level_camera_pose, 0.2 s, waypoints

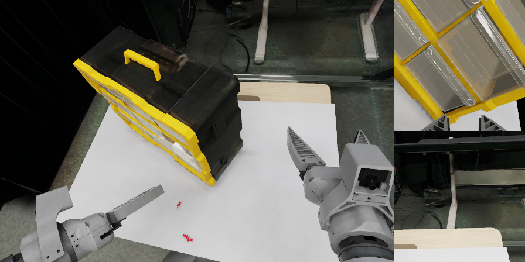R 173 448 229, 15 43 89, 98 2 -17, 119. L -194 475 136, 63 51 58, 68 -72 -11, 26. Base. Camera 640, -17 85 51, 98 20 0
R543612307515543589598502483119 L452619284563551558568428489026 B500500500

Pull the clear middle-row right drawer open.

L451616287569540560553415496027
